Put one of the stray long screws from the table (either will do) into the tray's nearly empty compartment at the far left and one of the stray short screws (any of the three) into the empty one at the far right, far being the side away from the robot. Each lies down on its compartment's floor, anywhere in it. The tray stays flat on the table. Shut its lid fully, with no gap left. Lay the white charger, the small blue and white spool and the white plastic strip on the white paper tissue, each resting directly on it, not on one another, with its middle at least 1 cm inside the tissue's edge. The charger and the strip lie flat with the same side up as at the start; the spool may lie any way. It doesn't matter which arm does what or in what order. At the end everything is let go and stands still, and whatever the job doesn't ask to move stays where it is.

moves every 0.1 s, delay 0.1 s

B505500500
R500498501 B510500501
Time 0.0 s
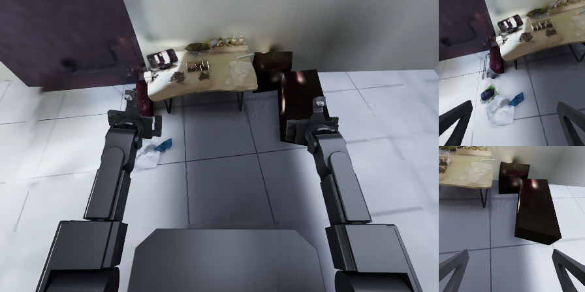C560 R570631350507555583599488499099e577606233 L436626353491552585598518500099e429605235

R501498501 B515501502
R501499501 B519501502
R500499501 B520501502
R500499501 B520501502
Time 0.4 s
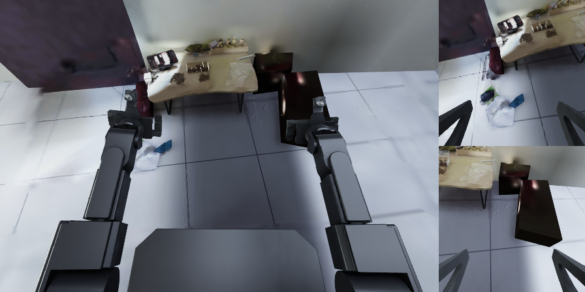C560 R571636352506555583599488500099e578611235 L437631354490552585598518501099e430610236

B520501502
B520502502
B520502502
B520502502
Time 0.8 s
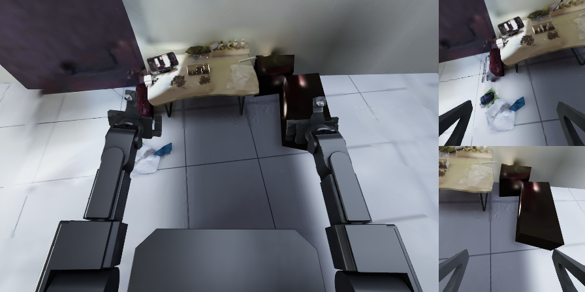C560 R571632351508555583599488499099e577607234 L437627355491552585598518499099e429606237

B520502502
B520502503
B520502503
B520502502
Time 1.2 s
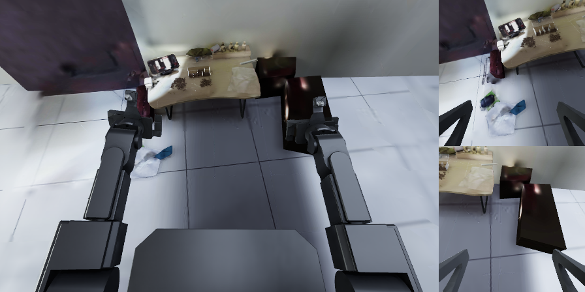C561 R566636348507555583599488500099e573611231 L432631351491552585598518500099e425610233

B520501502
B520501502
B520501503
B520502503
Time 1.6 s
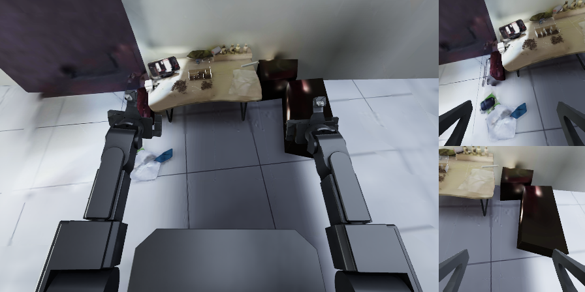C561 R568633352507555583599488499099e574608234 L434628354491552585598518500099e426607236

B520502503
B520502502
B521502502
B521502502
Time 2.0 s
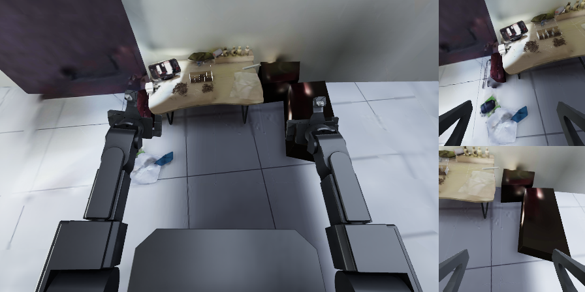C561 R568630350507555583599488500099e575605233 L434625352490552585598518501099e427604234

B521502502
B520502502
B520502503
B520502503
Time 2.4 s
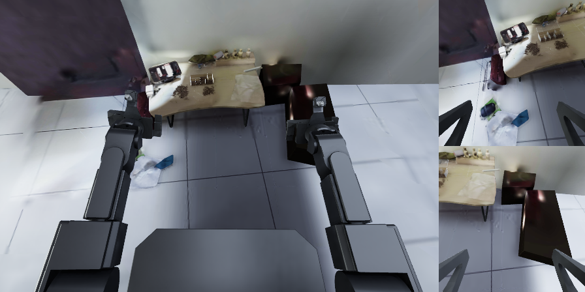C560 R570633349508555583599488499099e576608232 L436628353491552585598518499099e428607235

B520502502
B520501502
B520501502
B520501503
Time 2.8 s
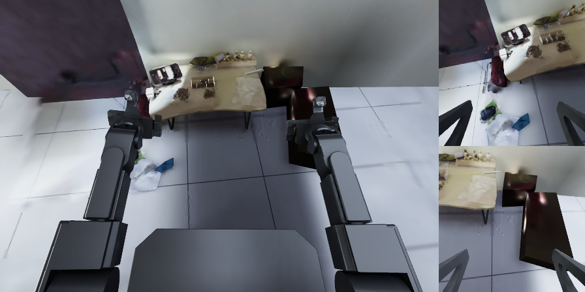C561 R571631350507555583599488500099e578605233 L437625353490552585598518500099e430605235

B520502503
B520502502
B520502502
B520502502
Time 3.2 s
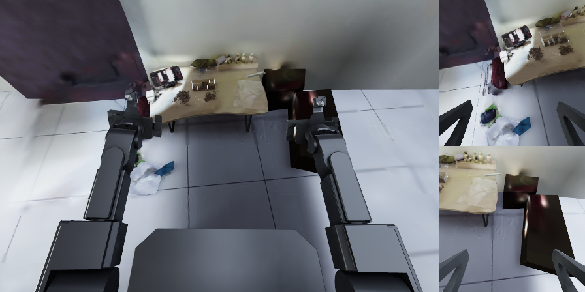C560 R571634353506555583599488500099e579609236 L437629354490552585598518501099e431608236

B520502503
B520502502
B520502502
B520502503
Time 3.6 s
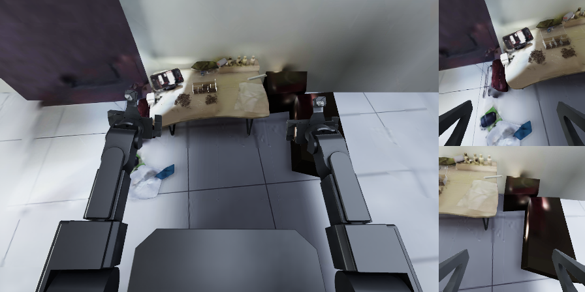C561 R573633348507555583599488499099e580608231 L439628351491552585598518500099e432607233

B520502503
B520501502
B520501502
B520501502
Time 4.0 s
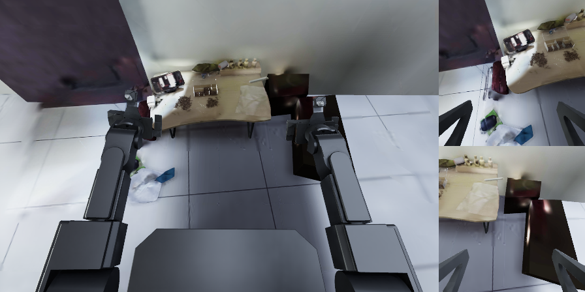C561 R570632350506555583599488501099e579607233 L436627350489552585598518502099e431606232

B520502502
B521502503
B521502503
B521502502
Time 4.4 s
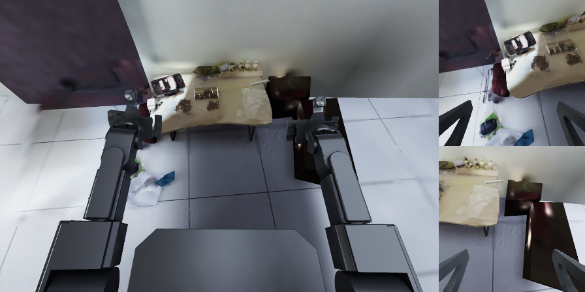C560 R570630351507555583599488500099e576605234 L435625354491552585598518500099e429604236

B520502502
B520502502
B520502502
B520502503
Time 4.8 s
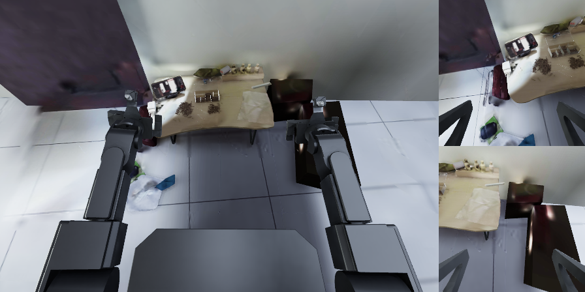C561 R575634346506555583599488501099e583609229 L440629347490552585598518501099e435609229

B520501503
B520501502
B520501502
B520502502
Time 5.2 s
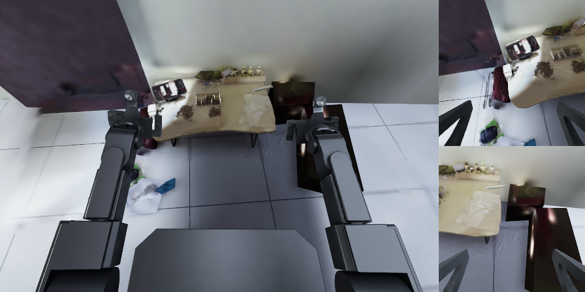C559 R568631353508555583599488498099e573606235 L433626357491552585598518499099e425605239

B520502502
B520502503
B520502503
B520502502
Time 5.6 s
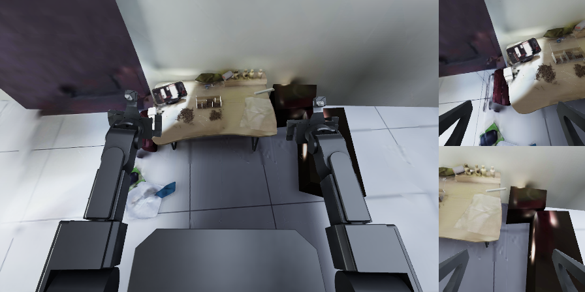C560 R569633350506555583599488500099e577608233 L435628351490552585598518501099e429607233

B520502502
B520502502
B520502502
B521501503
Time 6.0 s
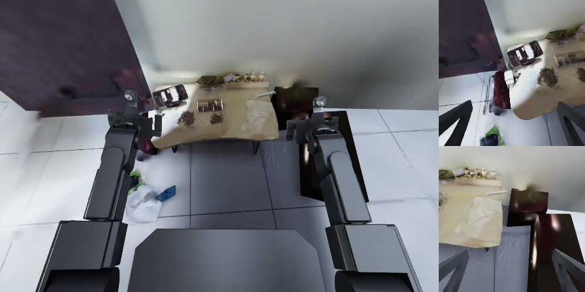C561 R569631346506555583599488500099e577606229 L435626348490552585598518501099e429605230

B521501503
B521501502
B520502502
B520502502
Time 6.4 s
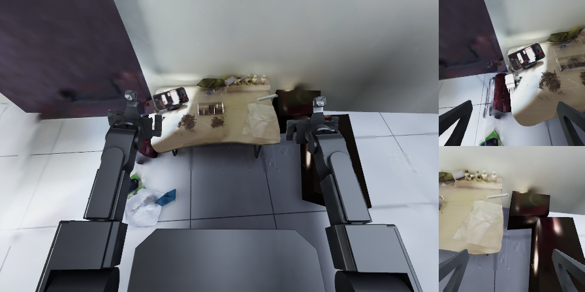C561 R569632351506555583599488500099e576607234 L434627353490552585598518501099e428606235

B520502503
B520502503
B520502502
B520502502
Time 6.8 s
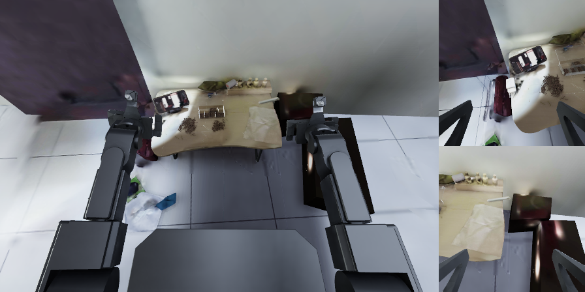C561 R571631351507555583599488500099e579606233 L437626353490552585598518501099e431606235

B520502502
B520501502
B520501502
B520501503
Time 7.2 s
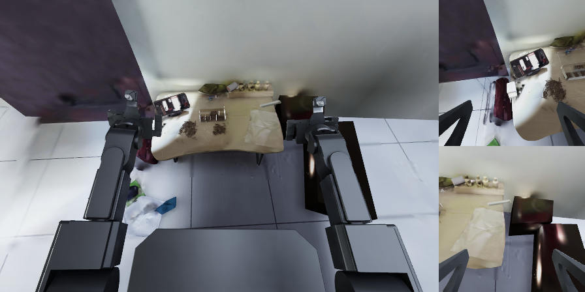C561 R571632351506555583599488500099e579607234 L437627353490552585598518501099e431606235

B520502503
B520502503
B520502502
B520502502
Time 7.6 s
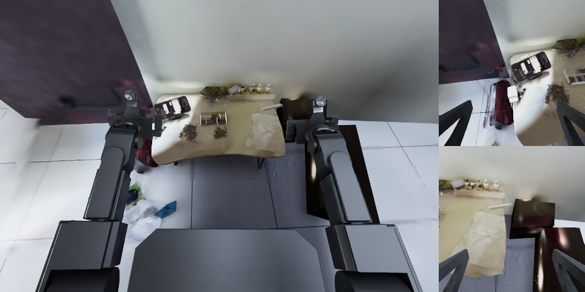C562 R568631344507555583599488499099e574606227 L434626348491552585598518500099e427605230

B520502502
B521502502
B521502503
B521501503
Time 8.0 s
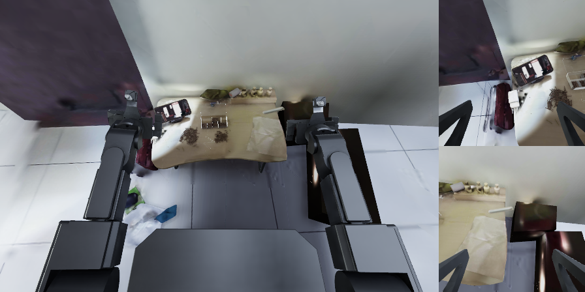C561 R570635345507555583599488499099e577610228 L436630348491552585598518500099e429609230

B520501503
B520501502
B520502502
B520502502
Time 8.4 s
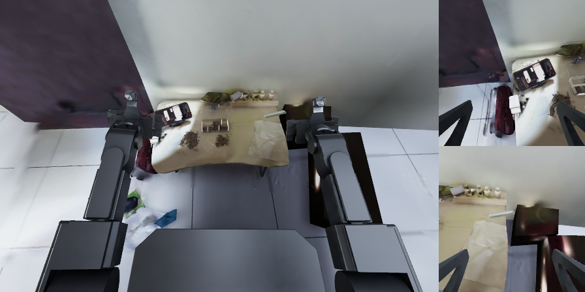C560 R573634347507555583599488499099e580609230 L439629350491552585598518500099e432608232

B520502502
B520502503
B520502502
B520502502
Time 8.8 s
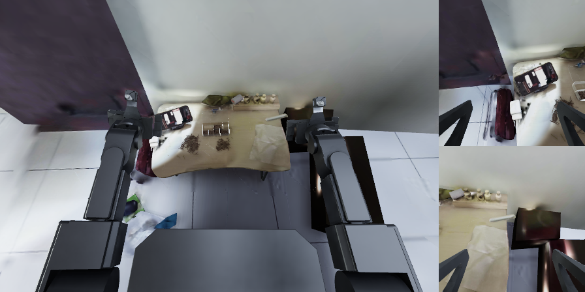C560 R569632349506555583599488500099e577607232 L435627351490552585598518501099e429606233

B520502503
B520501502
B520501502
B520501503
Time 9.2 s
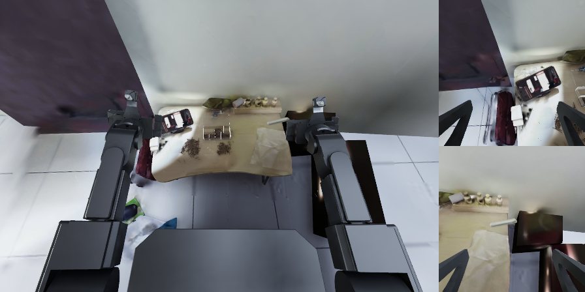C561 R574634348507555583599488499099e581609231 L440629351491552585598518500099e433608233

B521502503
B521502502
B521502502
B520502502
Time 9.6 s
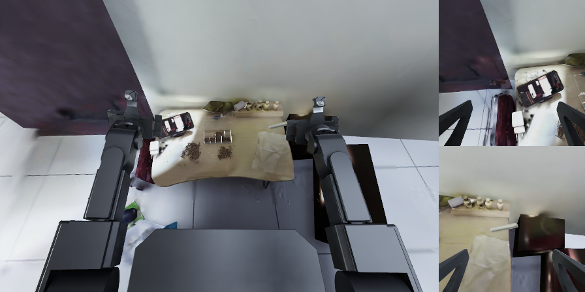C560 R571632350507555583599488500099e578607233 L437627352490552585598518500099e430606234

B520502502
B520502503
B520502503
B520501503
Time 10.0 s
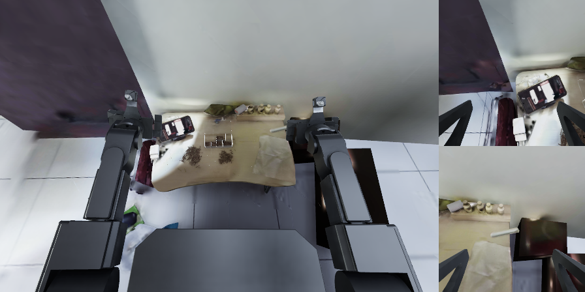C561 R569633351507555583599488499099e576608234 L435628354491552585598518500099e428608236

B520501502
B520501502
B520502502
B520502502
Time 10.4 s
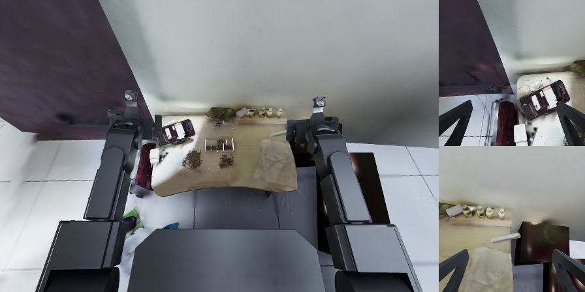C560 R571632349507555583599488499099e577607232 L437627352491552585598518500099e429606234

B520502502
B520502503
B521502503
B521501502
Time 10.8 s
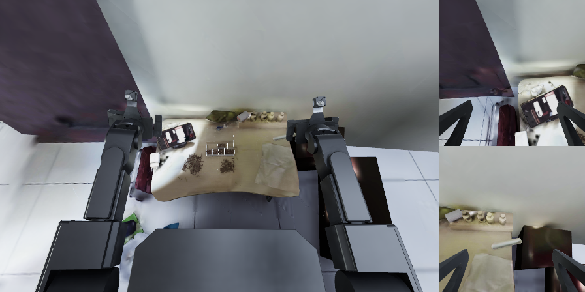C561 R569632352506555583599488500099e576607235 L434627354490552585598518501099e428606236

B521501502
B520501502
B520502502
B520502503
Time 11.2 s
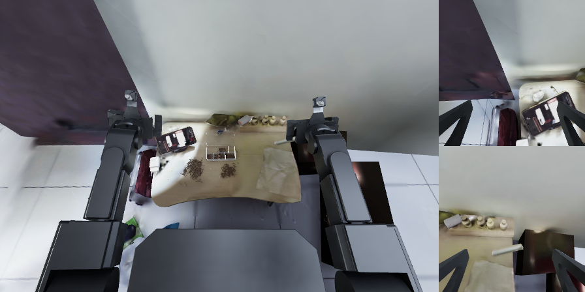C561 R570633351507555583599488500099e577608234 L436628353490552585598518500099e429607235

B520502503
B520502502
B520502502
B520502502
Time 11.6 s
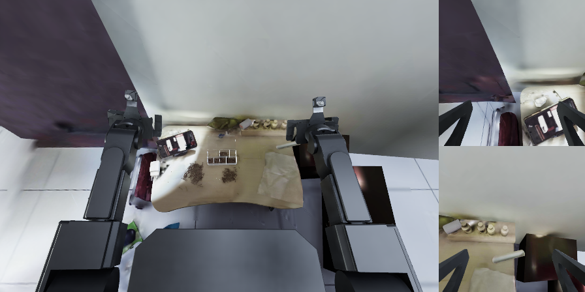C560 R573632352507555583599488499099e579607235 L439627355491552585598518500099e431606237

B520501503
B520501503
B520501502
B521502502
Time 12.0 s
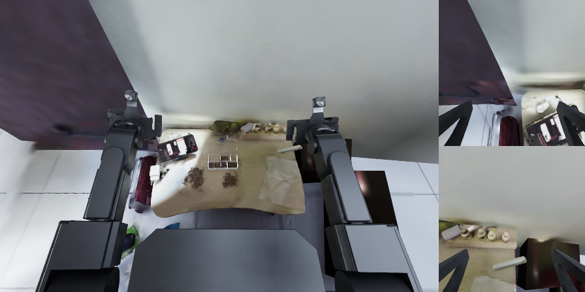C560 R572632352506555583599488501099e580607234 L438627353490552585598518501099e432606234

B516502502
B511501501
B506501501
hold
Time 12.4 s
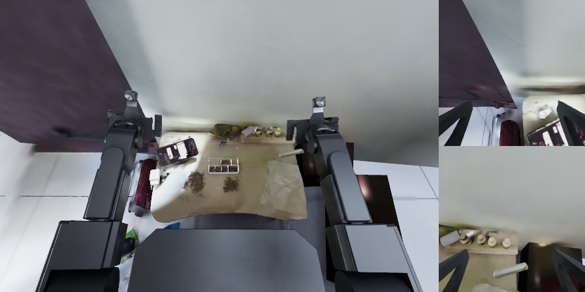C560 R572632348506555583599488500099e580607231 L438627350490552585598518501099e432606232

hold
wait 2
R491507490495496498492 L506509490494497498490
R481514481490492497492 L513518479489495496490
R481512481492492496495 L519515480492496495495
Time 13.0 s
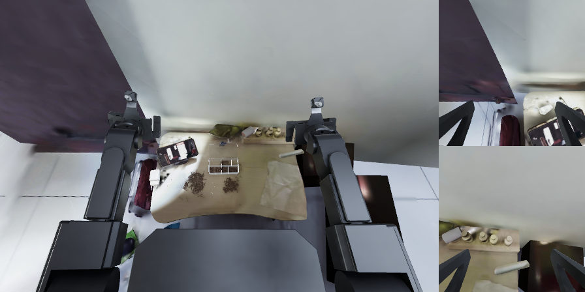C560 R570634346504559581599488504093e580607230 L438630347488557581599517503092e433607231

R484514478492492495491 L520515478491496495491
R483516475489491495491 L518515477489495495491
R485513478491493496500 L516510482492496496494
R484512479492493496492 L518512479492496496490
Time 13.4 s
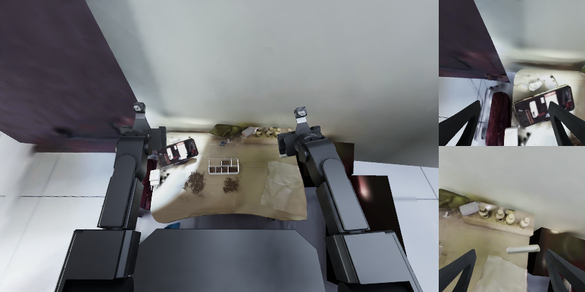C560 R561641337498571571597484518082e581607227 L445639338487572569599510508080e441609227

R481515476490491495492 L518515476490495495490
R483513479491492496500 L518513479491496495495
R484514478491492496491 L518514480491496496490
R483515477490491495491 L516515478490495496490
